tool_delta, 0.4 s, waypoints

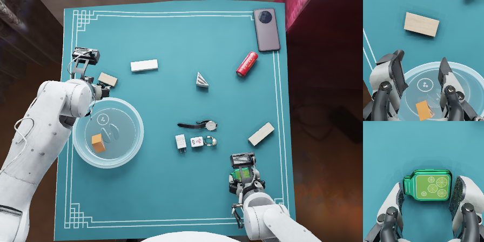R 199 974 -35, -6 91 42, 99 0 13, 66. L -253 905 242, 6 93 36, 99 -1 -14, 44. Camera 992, 0 99 15, 100 0 0

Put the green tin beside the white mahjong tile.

R525484472500500500460 L468502488503498491499
